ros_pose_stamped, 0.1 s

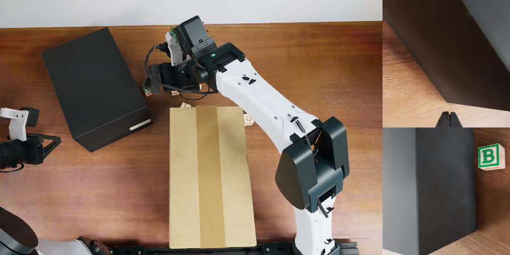R 426 99 164, 19 63 -75, 33 -76 -56, 92. L 295 379 114, 48 -47 -74, -20 -88 43, 0. Camera 71 31 785, 35 -1 -94, -2 -100 0
right_pose: {position: {x: 0.4265, y: 0.0992, z: 0.1644}, orientation: {x: -0.927, y: -0.126, z: -0.147, w: 0.321}}
right_gripper: {position: 0.0922}
left_pose: {position: {x: 0.2948, y: 0.3788, z: 0.1141}, orientation: {x: 0.933, y: -0.037, z: 0.268, w: 0.239}}
left_gripper: {position: 0.0000}

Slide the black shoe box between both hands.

right_pose: {position: {x: 0.4267, y: 0.1287, z: 0.1601}, orientation: {x: -0.921, y: -0.126, z: -0.124, w: 0.347}}
left_pose: {position: {x: 0.3087, y: 0.3862, z: 0.1174}, orientation: {x: 0.924, y: -0.049, z: 0.280, w: 0.256}}
